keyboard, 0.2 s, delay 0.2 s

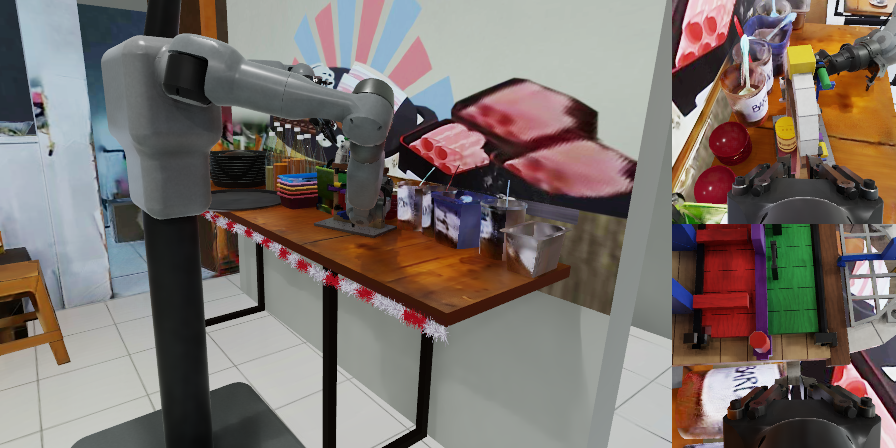R 183 241 1435, 35 -2 94, 1 -100 -2, 15. L -7 111 1599, 44 76 -47, -72 0 -69, 19. Camera 399, 0 25 97, 100 -1 0

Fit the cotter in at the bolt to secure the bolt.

R> a1 x15
